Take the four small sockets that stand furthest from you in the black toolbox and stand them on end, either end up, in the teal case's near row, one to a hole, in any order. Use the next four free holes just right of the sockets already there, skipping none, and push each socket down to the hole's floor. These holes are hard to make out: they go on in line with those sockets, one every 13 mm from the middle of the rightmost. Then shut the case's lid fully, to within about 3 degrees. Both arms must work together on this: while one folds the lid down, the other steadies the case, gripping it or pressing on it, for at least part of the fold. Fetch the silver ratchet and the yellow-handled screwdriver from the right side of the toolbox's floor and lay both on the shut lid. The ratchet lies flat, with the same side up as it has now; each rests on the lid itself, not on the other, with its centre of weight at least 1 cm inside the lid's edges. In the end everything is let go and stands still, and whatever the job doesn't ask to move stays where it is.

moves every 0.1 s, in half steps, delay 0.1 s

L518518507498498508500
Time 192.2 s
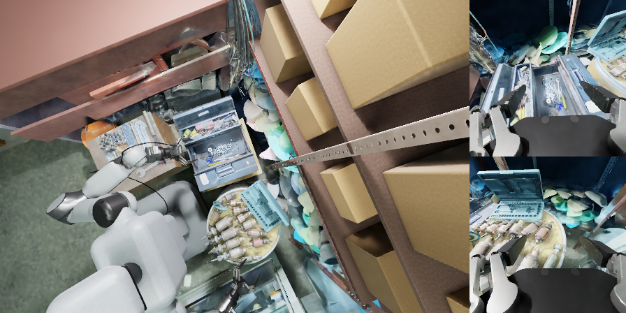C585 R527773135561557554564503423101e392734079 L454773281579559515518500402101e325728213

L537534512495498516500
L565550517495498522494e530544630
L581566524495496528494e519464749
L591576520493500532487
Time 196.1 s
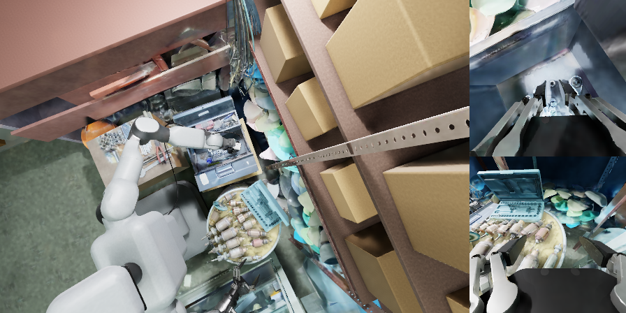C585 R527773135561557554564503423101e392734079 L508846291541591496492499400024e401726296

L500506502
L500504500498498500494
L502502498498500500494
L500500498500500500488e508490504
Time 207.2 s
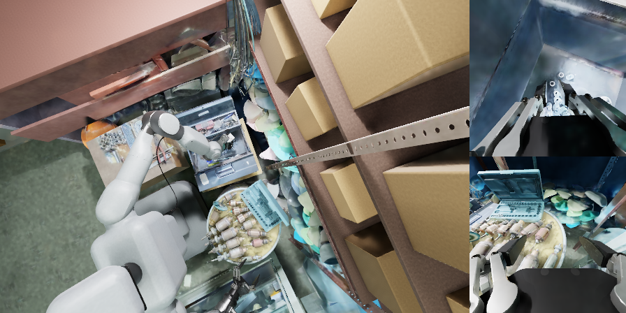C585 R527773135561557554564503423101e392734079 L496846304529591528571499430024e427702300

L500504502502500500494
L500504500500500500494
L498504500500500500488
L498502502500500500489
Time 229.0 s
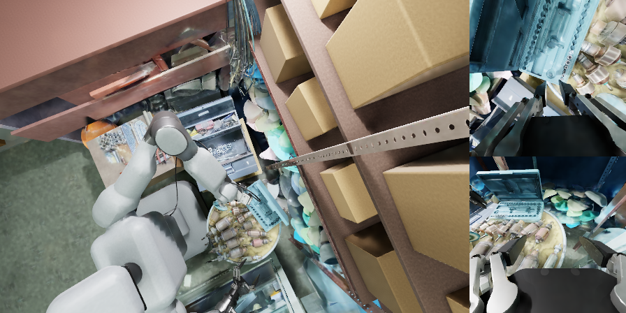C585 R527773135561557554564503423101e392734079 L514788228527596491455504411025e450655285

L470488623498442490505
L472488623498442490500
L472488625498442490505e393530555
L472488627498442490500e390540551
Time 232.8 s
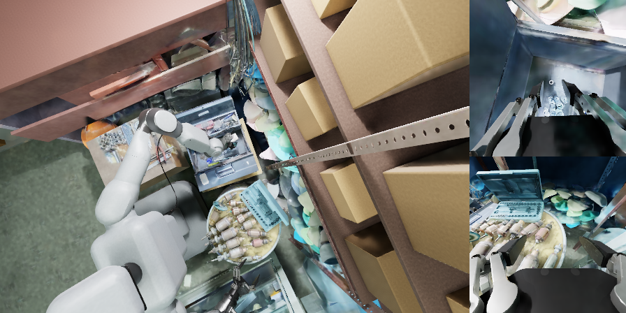C585 R527773135561557554564503423101e392734079 L502840303533591523558499419037e425698302

L502496506
L502498506
L500498506
L500498504
L500498504
L500498504
L500498504
L500498504
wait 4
L500510500500500500494
L502522502500500500494
L500530500500502500487
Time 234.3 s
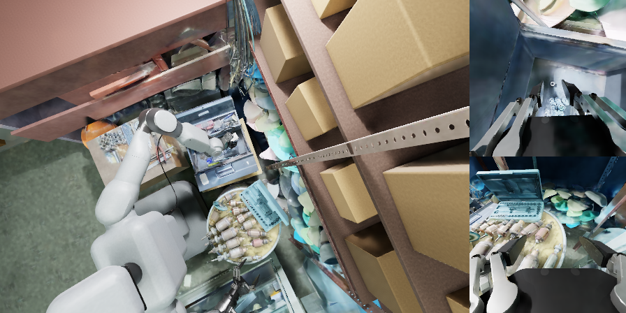C585 R527773135561557554564503423101e392734079 L502841304534591523558499419033e426699301

L500528498500500500490
L498524498500500500493
L500520496
L498514498
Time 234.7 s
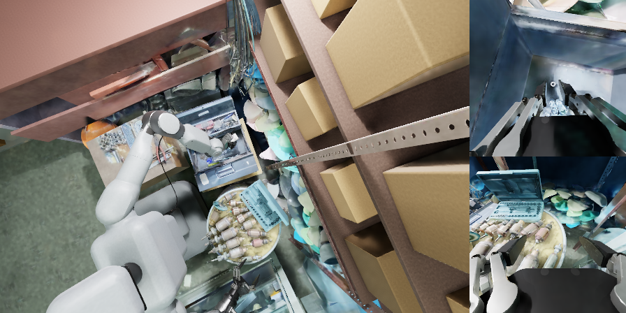C585 R527773135561557554564503423101e392734079 L502845305534591524558499419023e427702300

L500510498
L500508496500500500494
L502506496500500500494
L500504496498500502488
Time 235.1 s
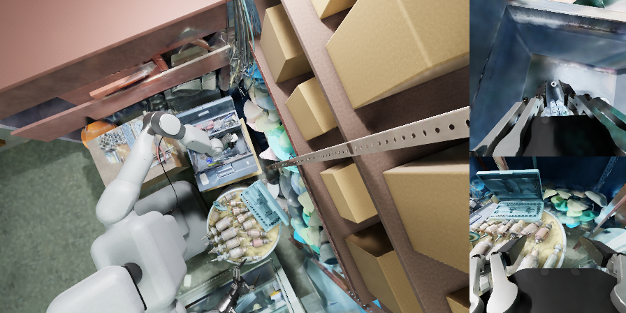C585 R527773135561557554564503423101e392734079 L502846304534591524558499419021e428703300

L500504498498500502489
L500494498500500500491
L500486496500500500494
L500460498500500500495
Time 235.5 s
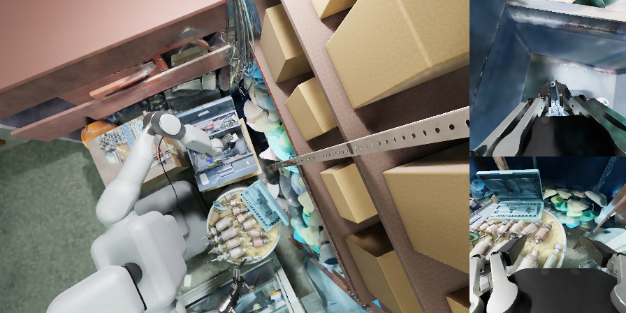C585 R527773135561557554564503423101e392734079 L503845304534591524558499419010e426702301

L500440500500500500495e463470518
L502434494498502500504e457470518
L505436486
L507462488
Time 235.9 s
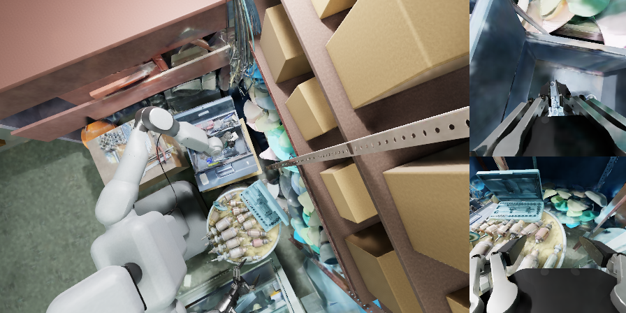C585 R527773135561557554564503423101e392734079 L502833304534591523558499419010e421697303

L504486492
L496502496
L496502498
L496502498
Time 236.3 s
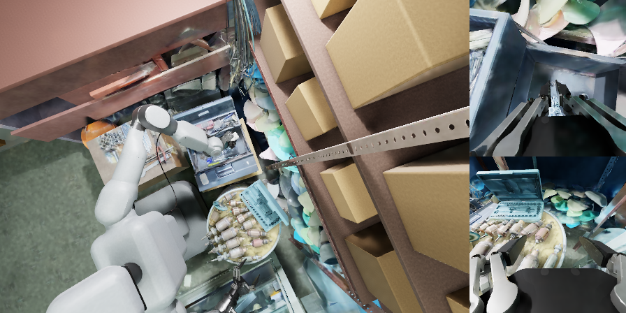C585 R527773135561557554564503423101e392734079 L503831303534591523558499418010e419693304

L496502498
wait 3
L500470496
L500438492
L497396478500516500500
L488370461500530502500
L481356443500542504500e391450511
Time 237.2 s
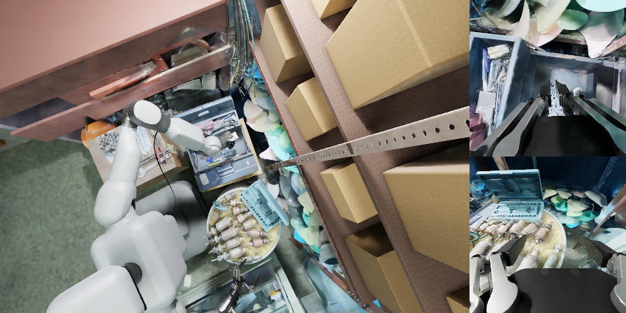C585 R527773135561557554564503423101e392734079 L501817301534592521551501414010e412687306

L479356427500552504500e388464503
L496376406500556504500
L513398388500558504500
L534432367500558504500
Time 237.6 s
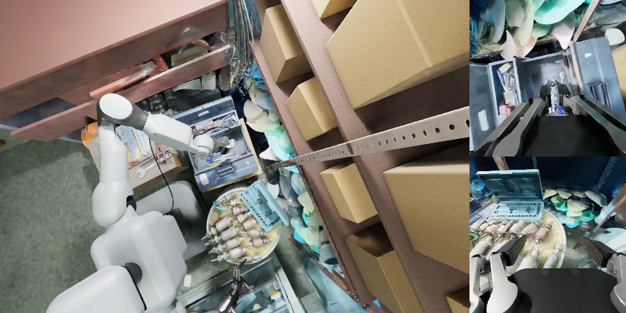C585 R527773135561557554564503423101e392734079 L497789283534594506510503401010e399677307

L547458356500558506500
L553480344500558506500
L559490349502554506500
L559498349502554508500
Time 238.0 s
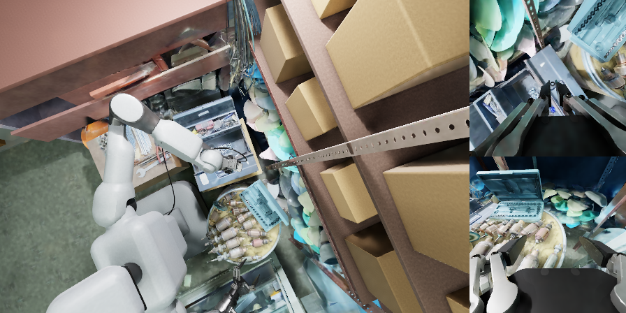C585 R527773135561557554564503423101e392734079 L507783253529596494470503405010e417671303

L561498351500554506500
L563498357502552506500
L561500359504552506500e651446397
L560508367504548506500e635462390
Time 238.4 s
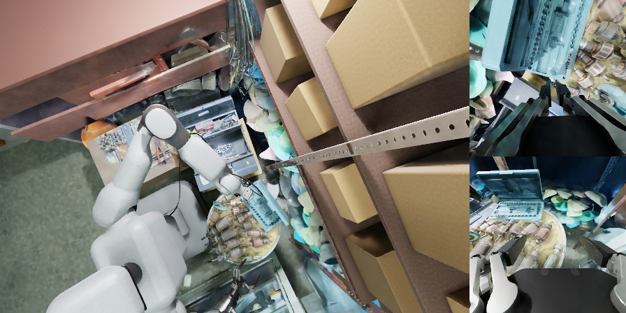C585 R527773135561557554564503423101e392734079 L519783221519597483435500424010e447665290

L562516377504544504500
L546538416502526502500
L528556449500508500500
L511540478e529512469
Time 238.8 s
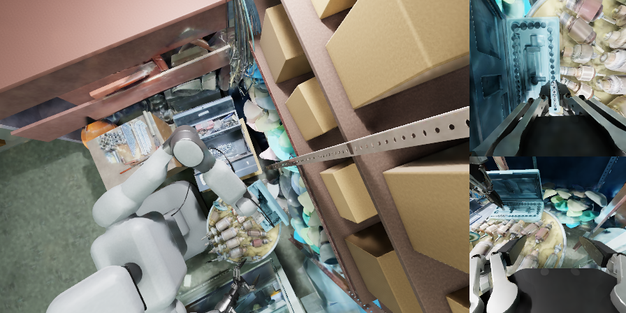C585 R527773135561557554564503423101e392734079 L527788204514597482421500439010e465663274

L502516490e513492481
L504500502
hold
L500498496
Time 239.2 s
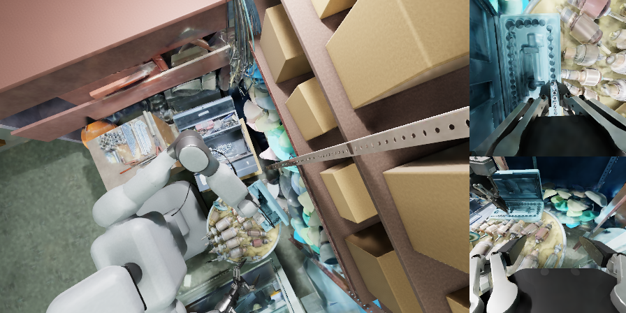C585 R527773135561557554564503423101e392734079 L528792203514597482421500439010e468664271

L500498496
L500500494
L500500494
L500500496
L500500496
L500500494
L500500494
L500500496
L498502494498500502490
L496506492
L498510494e511482476
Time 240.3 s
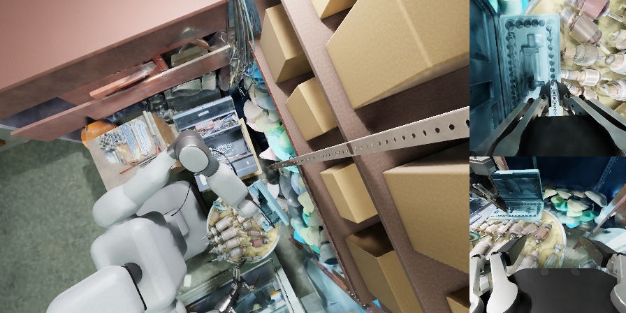C585 R527773135561557554564503423101e392734079 L528792203513597482421499439010e468664271

L498514494e513478473
L500512504
L498510504
L498508500
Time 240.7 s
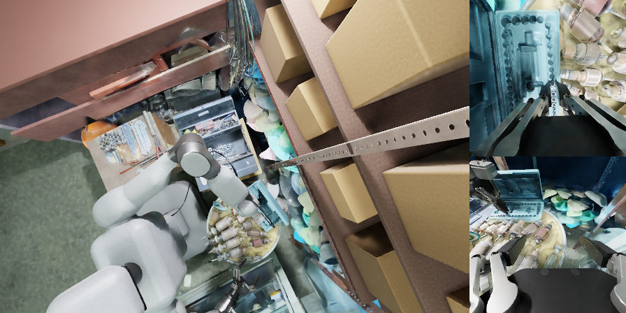C585 R527773135561557554564503423101e392734079 L527794203513597482421499439010e470662268

L500510498e507492486
L502508496e509492484
L500510498
L500508498
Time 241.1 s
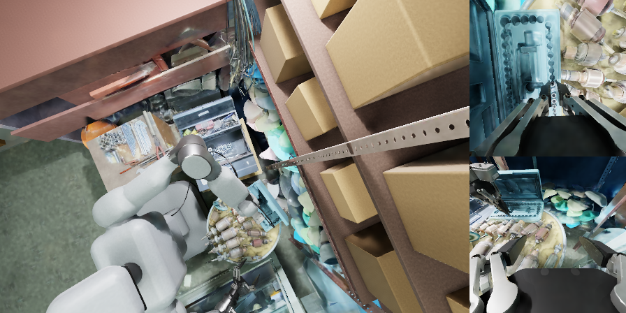C585 R527773135561557554564503423101e392734079 L528795202513597481421499439010e470661266

L500508496
L500506496
L500504496
L500502496
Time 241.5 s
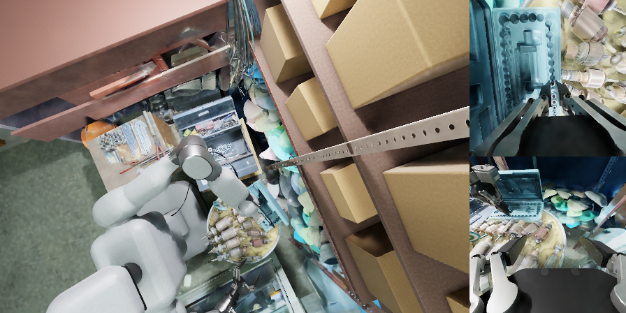C585 R527773135561557554564503423101e392734079 L528796202513597482421499439010e471661266

L500502496
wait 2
L500500498500498500514
L500500498500498500511
L498486498500500498509
L496470498
L490474494
